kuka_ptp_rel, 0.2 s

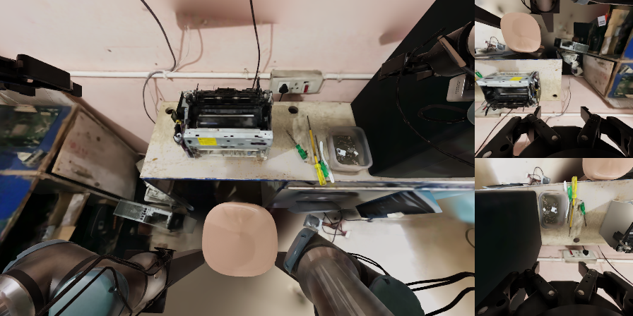R joints 57 -109 117 -130 -76 -27, 505 -399 351, 56 -8 -83, 5 100 -6, 87. L joints 72 -125 113 -103 -81 -16, 378 365 413, 46 1 -89, 0 100 1, 88. Camera 122 1 651, 43 2 -90, 2 -100 -1

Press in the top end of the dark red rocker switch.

R: PTP_REL {A1 3.78, A2 6.01, A3 2.13, A4 -11.05, A5 -1.80, A6 4.76}
